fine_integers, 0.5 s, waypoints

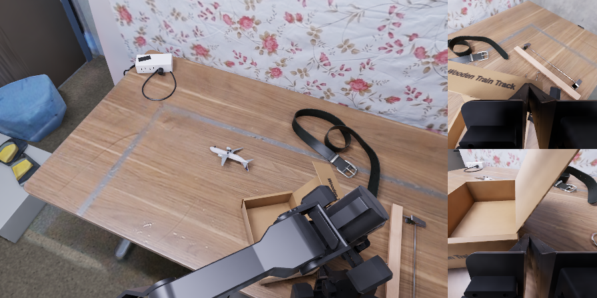R 393 -154 41, 81 42 -41, 46 -89 -2, 0. L 418 -168 215, 51 -52 -69, -71 -71 1, 0. Camera 143 13 783, 54 19 -82, 35 -94 1
39259,-15372,4065,-23648,-5578,-15261,0,41817,-16774,21480,24297,-10002,10391,0

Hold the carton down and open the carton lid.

39223,-15328,4044,-23639,-5592,-15241,0,41083,-14648,25662,24628,-9220,10255,1550
